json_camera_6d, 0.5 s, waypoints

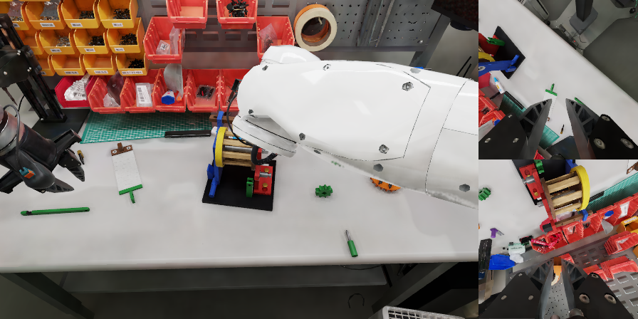R 64 -127 588, 6 -20 98, -92 -40 -3, 11. L -333 44 573, 17 49 86, -74 63 -22, 22. Camera 672, 0 -67 -74
{"right": {"position": [0.064, -0.127, 0.588], "rotation": [-0.396, 0.894, 0.210, -0.916, -0.400, -0.027], "gripper": 0.011}, "left": {"position": [-0.333, 0.044, 0.573], "rotation": [0.647, 0.601, -0.470, -0.744, 0.632, -0.215], "gripper": 0.022}}

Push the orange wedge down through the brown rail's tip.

{"right": {"position": [0.048, -0.134, 0.597], "rotation": [-0.629, 0.752, 0.196, -0.775, -0.626, -0.082], "gripper": 0.000}, "left": {"position": [-0.333, 0.044, 0.572], "rotation": [0.647, 0.601, -0.470, -0.744, 0.632, -0.216], "gripper": 0.023}}
